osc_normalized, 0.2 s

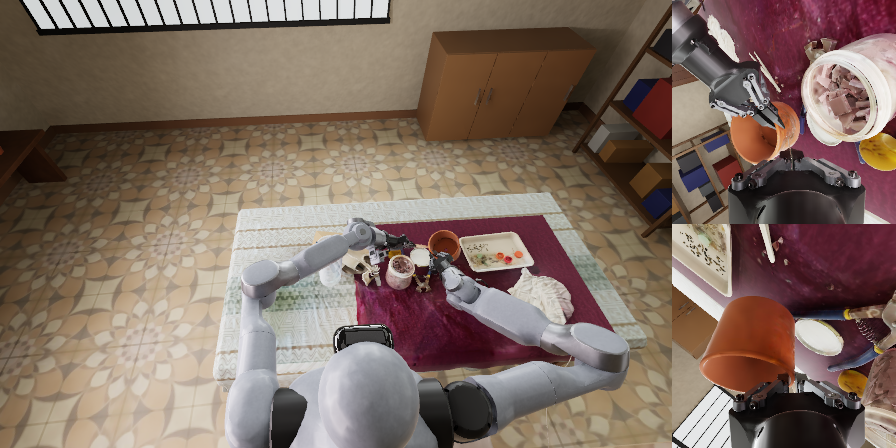R 595 -366 102, 86 2 -50, -34 76 -56, 9. L 602 -295 140, 21 -80 -56, 24 60 -76, 2. Camera -116 49 1173, 63 -4 -77, -7 -100 -1

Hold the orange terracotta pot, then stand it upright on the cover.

[0.001, 0.000, 0.002, 0.000, 0.000, 0.000, 1.00, -0.003, -0.001, -0.004, 0.001, 0.002, -0.004, 1.00]
